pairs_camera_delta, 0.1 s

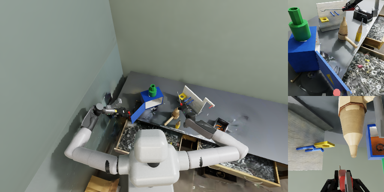R 321 75 1301, -5 -35 94, -100 7 -2, 18. L -143 143 1303, 78 16 61, 26 80 -54, 48. Camera 1340, -2 -56 -83

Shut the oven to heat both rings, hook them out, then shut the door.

R: position x=+0 y=+0 z=+0 grip=-18 | L: position x=+12 y=+4 z=+9 rotation rx=-0.4 ry=+0.0 rz=+0.1 grip=-4
